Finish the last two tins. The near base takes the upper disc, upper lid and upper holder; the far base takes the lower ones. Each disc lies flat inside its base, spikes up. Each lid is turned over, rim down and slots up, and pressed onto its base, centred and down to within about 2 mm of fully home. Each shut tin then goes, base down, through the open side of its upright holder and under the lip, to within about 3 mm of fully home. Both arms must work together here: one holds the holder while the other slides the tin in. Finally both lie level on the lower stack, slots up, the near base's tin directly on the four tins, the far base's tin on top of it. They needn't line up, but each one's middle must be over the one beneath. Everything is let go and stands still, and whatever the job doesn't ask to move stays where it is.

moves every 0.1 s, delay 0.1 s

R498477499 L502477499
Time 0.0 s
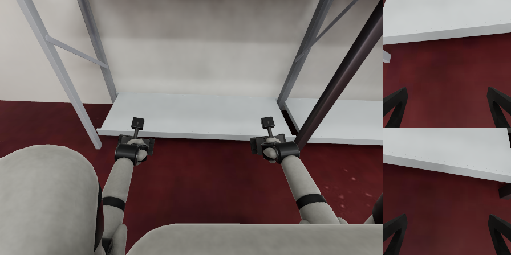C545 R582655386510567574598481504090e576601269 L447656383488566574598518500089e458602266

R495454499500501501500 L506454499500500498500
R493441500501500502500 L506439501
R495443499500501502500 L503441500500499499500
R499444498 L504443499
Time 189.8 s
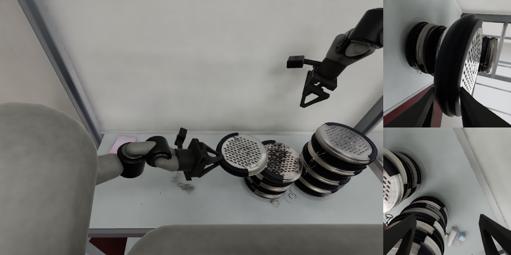C545 R591592374484598507548501588069e603518285 L523614331588538528535407515028e419564270

R501496502 L528485507504503498490
R501498501 L531482506503504497490e515502519
L534485508503504499490e520502524
L528484510504503498490
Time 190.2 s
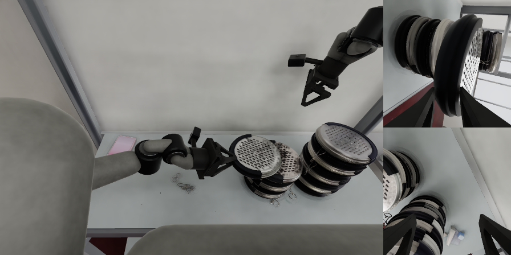C545 R591591374484598508548500588069e603517285 L534615331589539523536408513028e424568275

L527481507503503497490
L526486505503503498490
L527486505503503498490
L521484505503502498490e511491516
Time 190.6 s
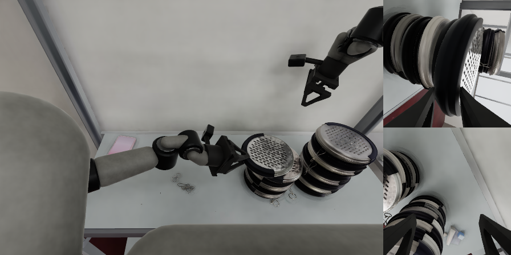C545 R591591374484598508548500588069e603517285 L543614332590538520537408512028e430571281

L515488506503502499490e509487516
L513488509503501499490
L513490507
L512491504501501499490
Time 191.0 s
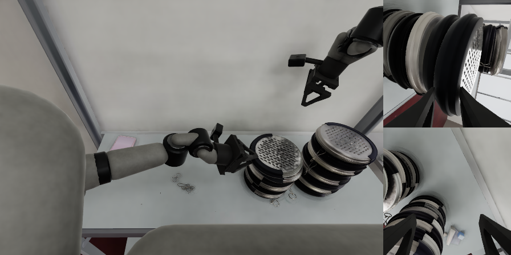C545 R591591374484598508548500588069e603517285 L548614333590539518538408510027e434570285

L508492504e505490509
L504495505502500501490e503488509
L502498505
L502500505501499501490
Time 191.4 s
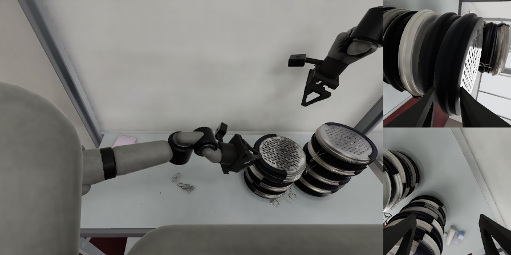C545 R591591374484598508548500588069e603517285 L551614333590540516539408509027e436569288

L501501504
L500500504
L499500503e500493504
L498499503e500492503
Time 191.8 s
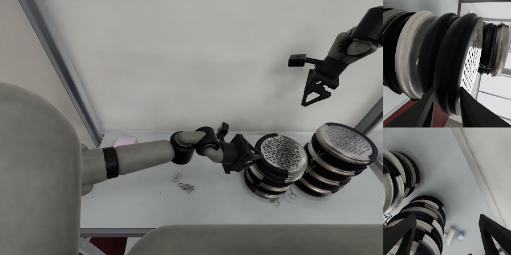C545 R591591374484598508548500588069e603517285 L552614333590540517539408508027e437569288

L498499503
L500498503
L500498503
L500498503
L499499503
L499499503
L499499503
L499498503
L499498503
L499498503
L498499502
L497499502
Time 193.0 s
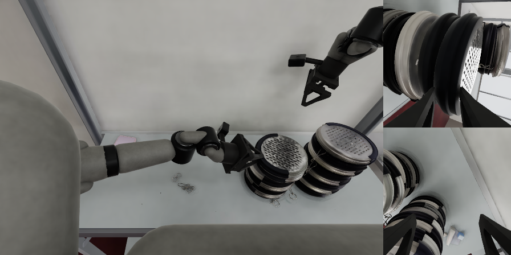C545 R591591374484598508548500588069e603517285 L552614333590540517540409508027e437568289

L498497502500499500514
L498495502500499500513
L486491500500500500512
L475486497e479479492
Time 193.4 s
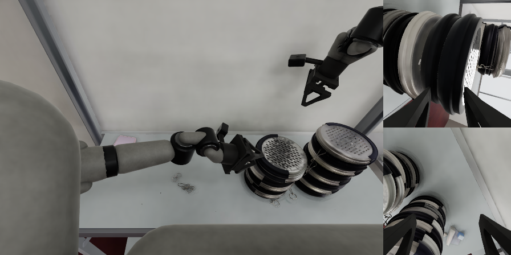C545 R591591374484598508548500588069e603517285 L551615333590541517540409509038e436567288

L468483496
L467480496
L470481495
L474482497
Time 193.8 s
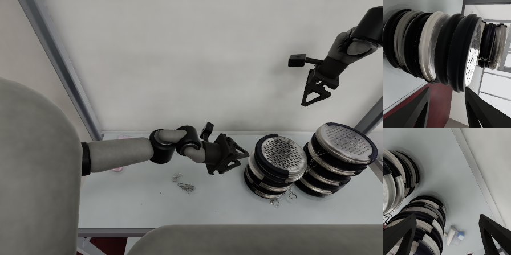C545 R591591374484598508548500588069e603517285 L538612331589542517541409510039e428559284

L480483498
L490485500
L493485501
L493484499
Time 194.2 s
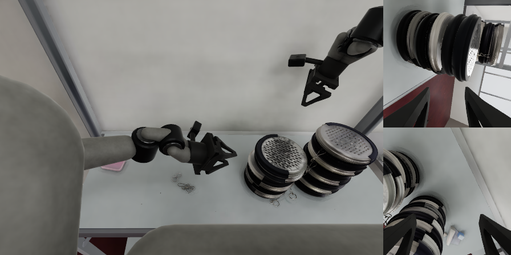C545 R591591374484598508548500588069e603517285 L530610329589543517541410511039e422553280

L491484500
L493485500
L496486500
L497486500
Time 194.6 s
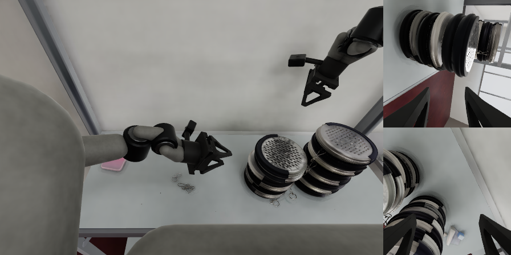C545 R591591374484598508548500588069e603517285 L526609328589543517541410511039e420550278

L496486501
L496486501
L498487501
L502488501
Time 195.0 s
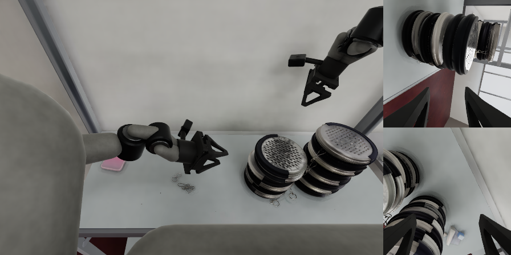C545 R591591374484598508548500588069e603517285 L523608328589543517541410511039e419549276

L504488501
L504488501
L504488501
L504488501
L502492501
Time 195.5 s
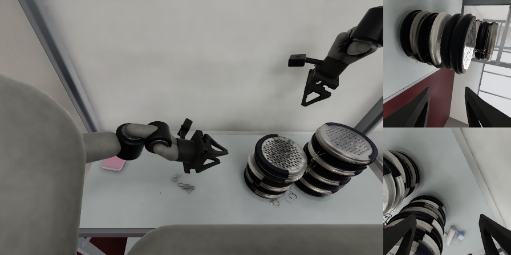C545 R591591374484598508548500588069e603517285 L524606328589542517541409510039e419548276

L501496500
L500498500
L501498500
hold
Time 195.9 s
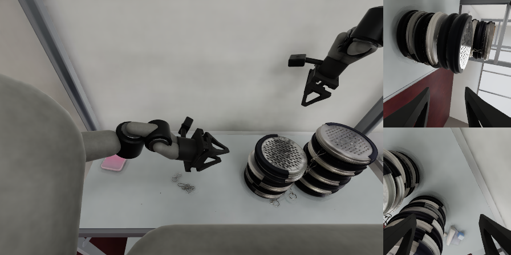C545 R591591374484598508548500588069e603517285 L524605328590541517540409509039e419548276

hold
hold
hold
hold
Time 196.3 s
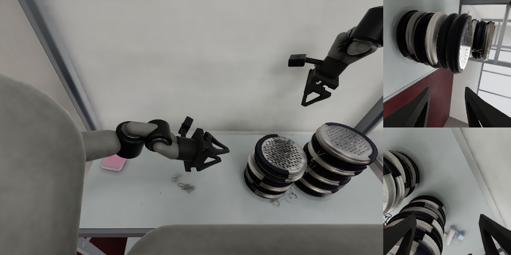C545 R591591374484598508548500588069e603517285 L524605328590541517540409509039e419548276

hold
hold
hold
hold
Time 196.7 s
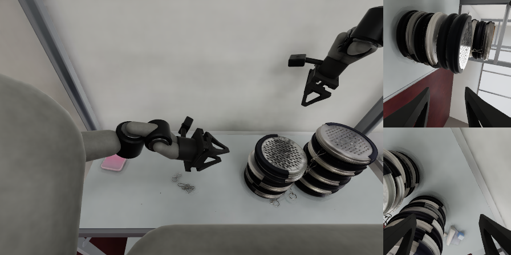C545 R591591374484598508548500588069e603517285 L524605329590541517540409509039e419548276

hold
hold
hold
hold
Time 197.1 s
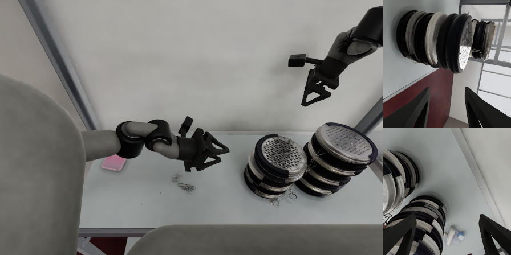C545 R591591374484598508548500588069e603517285 L524605329590541517540409509039e419548276

done
